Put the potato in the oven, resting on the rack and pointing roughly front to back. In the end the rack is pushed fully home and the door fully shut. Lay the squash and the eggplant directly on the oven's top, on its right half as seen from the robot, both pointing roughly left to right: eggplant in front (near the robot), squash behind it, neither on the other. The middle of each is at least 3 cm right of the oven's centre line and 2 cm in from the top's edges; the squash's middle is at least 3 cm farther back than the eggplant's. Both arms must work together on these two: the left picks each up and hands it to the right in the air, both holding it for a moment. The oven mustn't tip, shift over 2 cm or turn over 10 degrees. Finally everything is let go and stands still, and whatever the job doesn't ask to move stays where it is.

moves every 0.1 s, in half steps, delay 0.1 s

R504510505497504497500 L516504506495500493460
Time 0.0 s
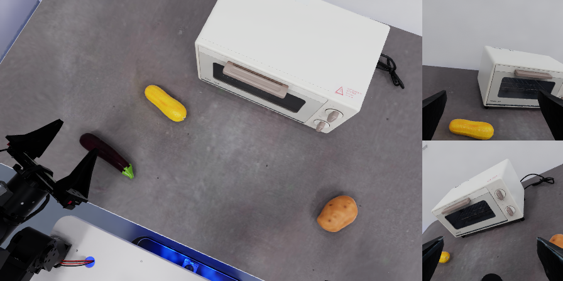C576 R552628224508518598582554484094 L442621284562505578577479440094

R506520508494508496500 L531508513489500485460
R513534514488516492500 L549514523484496477465
R520538517486522488500 L558512530480494469485
R521528513492520491500 L541504524485494476495
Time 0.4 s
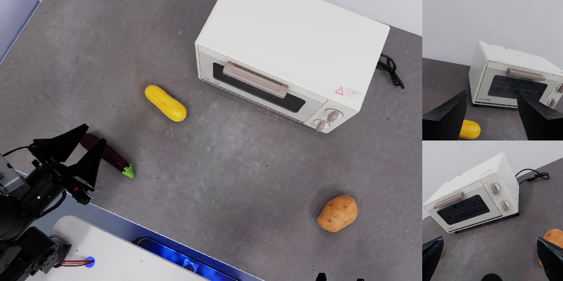C576 R552633226512523597583551478094 L450624286564507577574467441049

R521526513492520492500 L541500524486494473500
R518530516490520491500 L555504527482496468500
R516526513492516492500 L544506521487496475500
R516524513492516492500 L542502523486496473500
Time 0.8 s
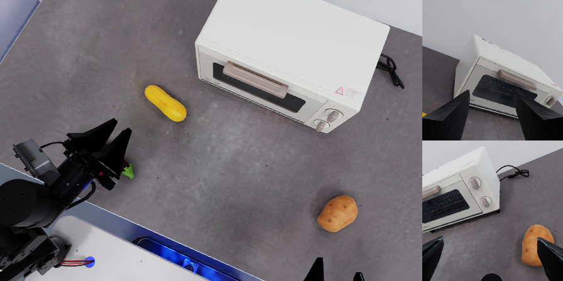C576 R554639229523530593583543465094 L460627290564507577568449447046

R516530517490518491500 L555504527482496468500
R512526512492514492500 L544504521485498476500
R514524512492516492500 L544500521486496473500
R516530517492518492500 L555502527482496468500
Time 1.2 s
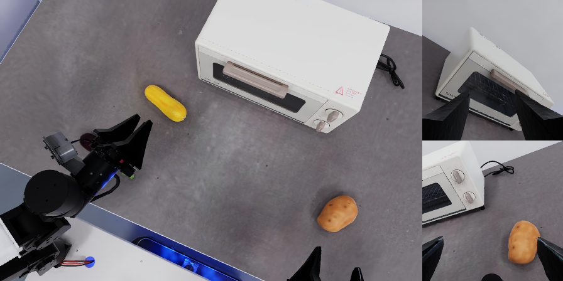C576 R556645231533534588582536455094 L469629294564505577561435455046

R512526512493516494500 L545506520485498476500
R514524513493516494500 L546504522486496473500
R514530518491518493500 L557506526482496468500
R513526514492514492500 L545508520485498476500
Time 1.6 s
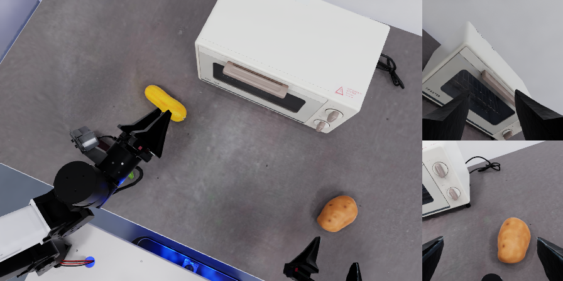C576 R558652234543539582579528445094 L479631298563504577550421463046

R513528516494516492500 L544506521485498474500
R518536521492518492500 L555510527481496471500
R513530516493514494500 L545512520484498478500
R513524516495516493500 L545514520484498477500
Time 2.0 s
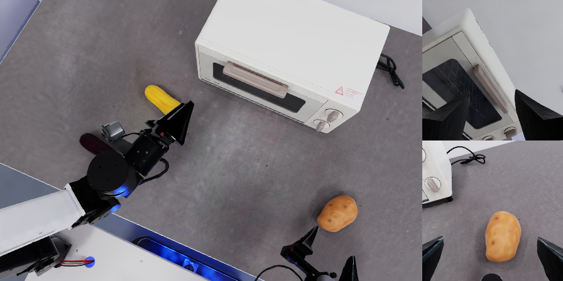C576 R560659237551543574575519437094 L489634302564503577537411473046

R517528519492520491500 L555512527481496471500
R513522514493516494500 L545516520484498478500
R513514514496514495500 L542514517484498478500
R513516514495514493500 L544514521484498477500
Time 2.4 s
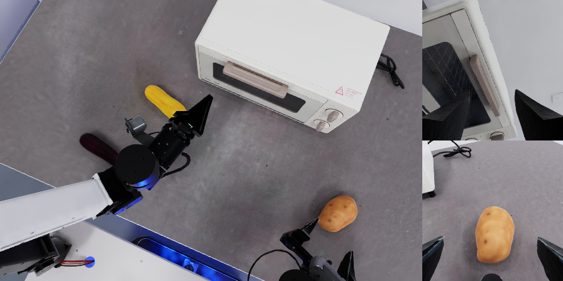C576 R562665239560545567570511429094 L498636306563502578523404483046

R512518512492514492500 L545518520482498479500
R509508507498510494500 L525514513488498488500
R508506508498510494500 L520512511492498491500
R508508508496510495500 L522514510492498491500
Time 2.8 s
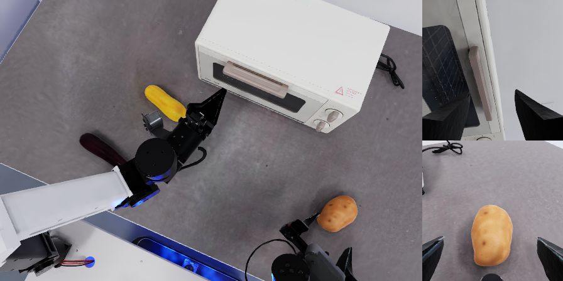C576 R564668241565545561566506425094 L505637309563501578512401491046

R509508507496510495500 L524516510492498491500
R508508503497508497500 L519514509492498492500
R508508503497506497500 L515512509493500494500
R508506503497506497500 L514512507496500495500
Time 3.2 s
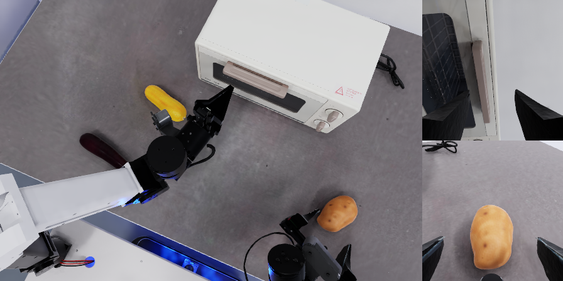C576 R564669243568545557563503423094 L509638310563500578505400496046

R508506503496506495500 L514514507494500496500
R508506503498508494500 L514514507494498496500
R508506499498506496500 L513512505
R506502498 L506514504
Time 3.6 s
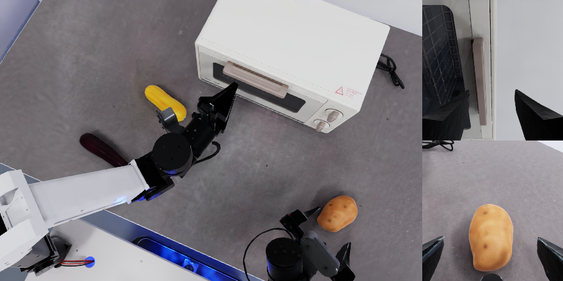C576 R565670244570545555561500421094 L511639312562500578501400499046

R506500498 L503514503
R504500498 L501514502
R504500498 L501514502
R504500498 L501514502
R504500498 L501512502
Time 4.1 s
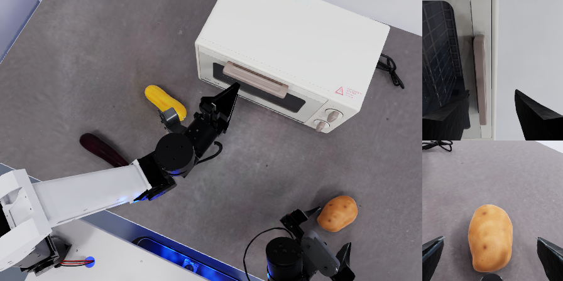C576 R565670244571545554561500421094 L512639312562500578500400499046

L500508500
L498504501
L500504500
hold
hold
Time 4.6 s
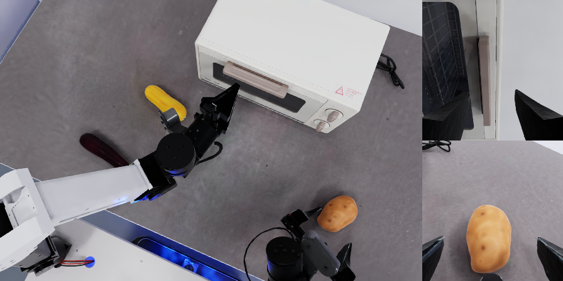C576 R566670244571545554560500420094 L512640312562501578501400500046

hold
hold
R503510503501500497500 L506502508500500500482
R509520507502500495500 L511504515500500500482
R513528510504498494500 L518506521500500500490
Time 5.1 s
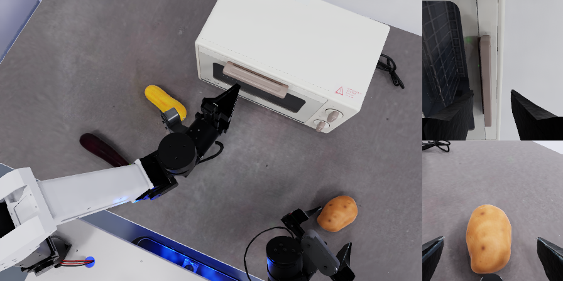C576 R566672244572544554560500420094 L512641313562501579502400500034

R513526514506496493500 L517504525
R511522515507494495500 L516504522
R505512511506494498500 L510502513
R502510510504496498500 L510502509
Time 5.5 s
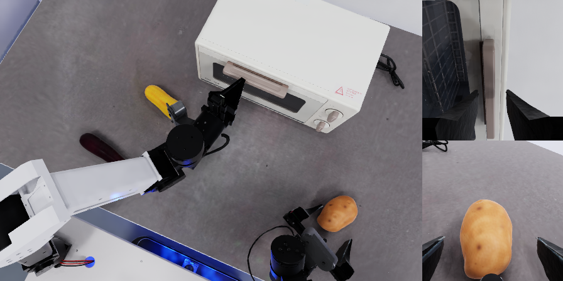C576 R569677245573540555560500420094 L515642317561501579502400500029

R502512510503496497500 L510502509
R503516507 L511504511
R503512507503496497500 L509504511
R503512507 L509502511
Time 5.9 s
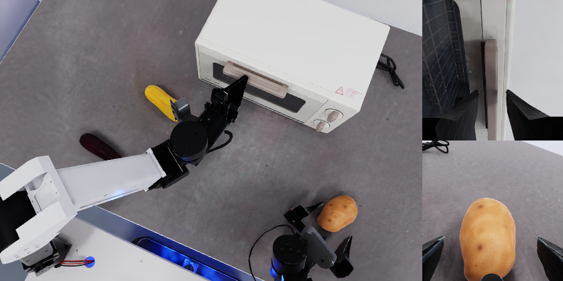C576 R570679247574537556561500420094 L517642318561501579502400500029

R503514507502494499500 L509502511
R501510506 L508500508
R497506503502496499460 L503502503499502498478
R496502502500496500460 L503500501499502498478
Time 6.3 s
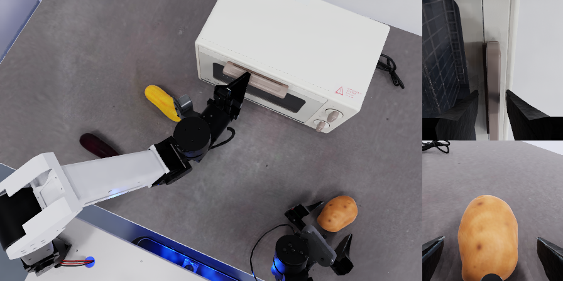C576 R571681248574536557561500421088 L518643320561501579502400500023

R496502500499498498460 L503500501499502498490
R496502500497498499472
R498500501498498501477
R498500501500498500478
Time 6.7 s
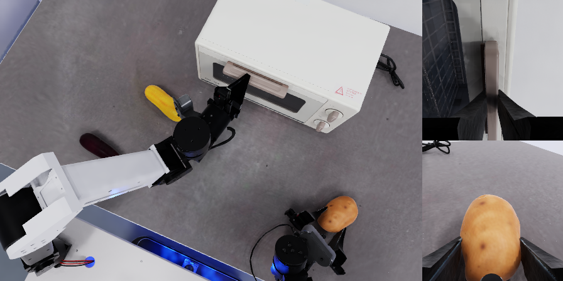C576 R571681248574536558562500421057 L518642320561500579501400500012

R498502501500498500478
hold
hold
hold
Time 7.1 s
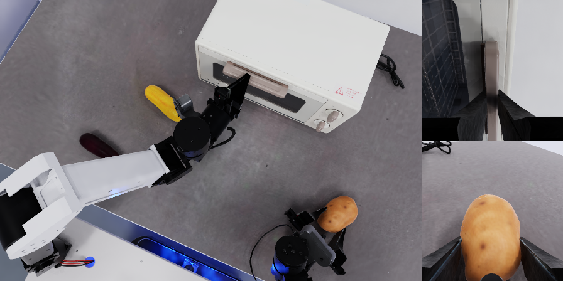C576 R571681248573536558562500422057 L518642320561500579501400500012

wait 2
L499504492500502500505
L495504487
L488510471
L480516458
L474524448498498501508
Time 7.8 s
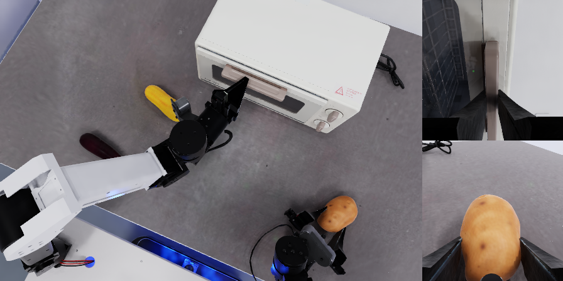C576 R571681248573536558562500422057 L517643317563499578500400499012

L471530441
L471538441496498502508
L473544442
L473550446
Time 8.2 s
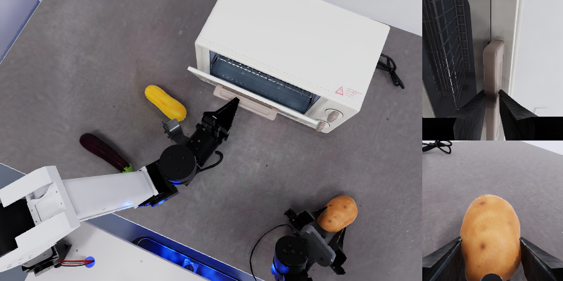C576 R571681248573535558562500422057 L512647307563499578499400499015

L474556448
L477558456498498505508
L479556461
L488540477
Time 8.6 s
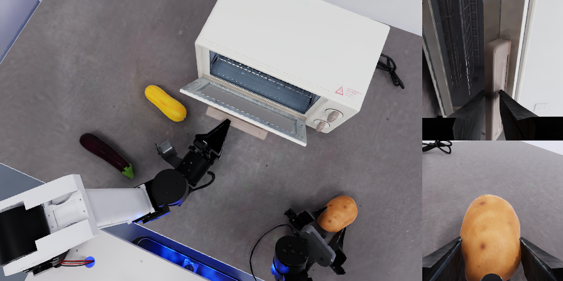C576 R571681248573535558562500422057 L507654298562498578498400499015

L493524490
L495510493491500510540
L493504488485500515540
L492486486479500518537
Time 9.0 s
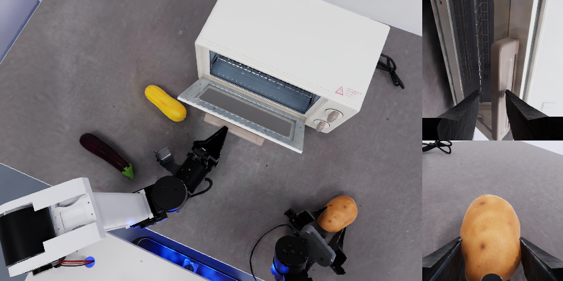C576 R571681248573536558562500422057 L506658296562504578503400502038

L491476489474498520518
L496486506471498523507
L502498521468498527500
L504526524469498529500
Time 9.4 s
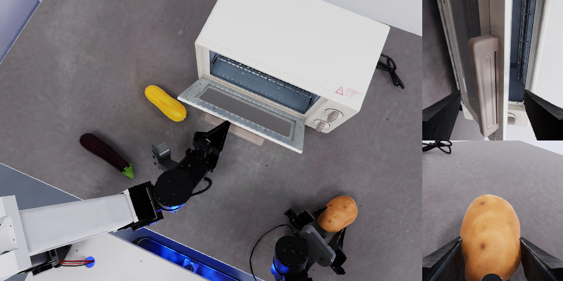C576 R571681248573536558562500422057 L507653296561523576514403518065

L503542523468498527500
R500476500500496500490 L487558495479504533500
R498450501500490500490 L470562471490508537500
R500458500502494499490 L473544472496508528500
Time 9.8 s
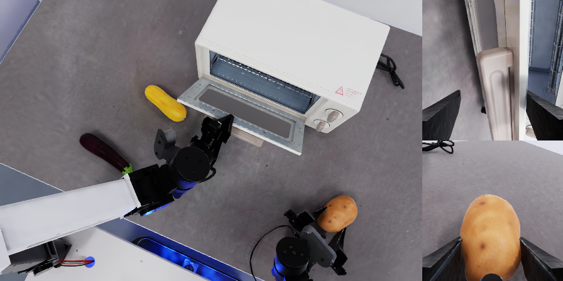C576 R570679248572536560564501423057 L507661298556545569531411533065

R494458507501492497490 L477536477499508524500
R487444516500486496490 L482528479501510523500
R484426524503482497490 L482532477502510525500
R472442536501482497490 L481534480500512526500
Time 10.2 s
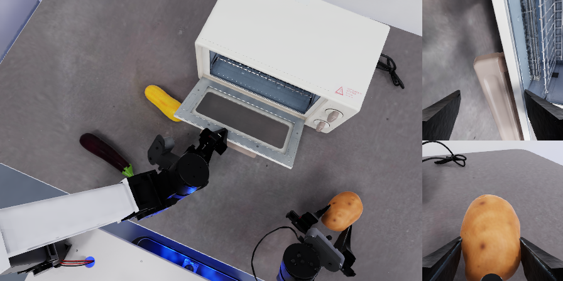C576 R569669250567534566570501428057 L503669293552556564547418533065

R461458547499484498490 L483532485500514526500
R456464551501484497490 L486528487500514526500
R456470556504486498490 L475494478504512520500
R453480557504488498490 L467460468508510514500
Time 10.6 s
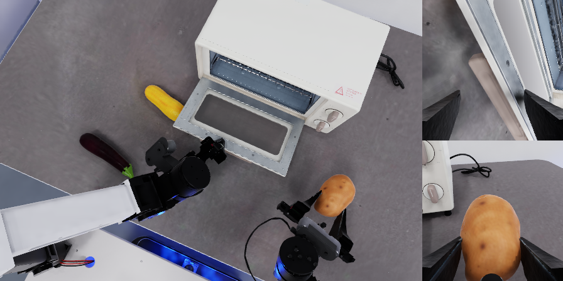C576 R561661259560533573577500437057 L499675289548565559561427531065

R451482560504488498490 L462440462510510513500
R473486538504494498490 L472462479508506509500
R473486538504494498490 L457472505509504511500
R462484549504492498490 L441470521509506511500
